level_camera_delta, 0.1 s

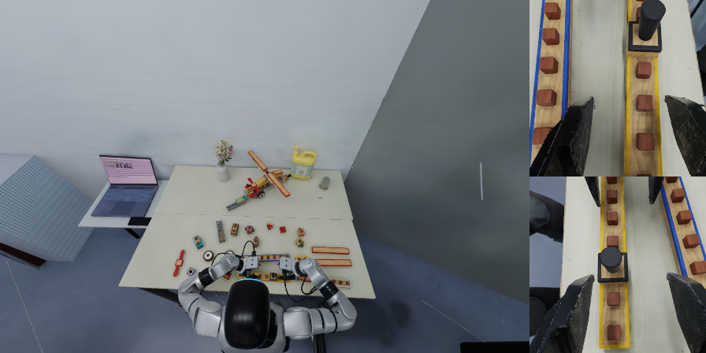R 63 987 264, -72 69 6, 9 1 100, 51. L -38 1015 272, 72 70 -3, -3 -2 -100, 53. Camera 1066, 0 76 65, 100 1 0

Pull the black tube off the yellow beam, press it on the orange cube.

R499515490498499499499 L513505492501503500499
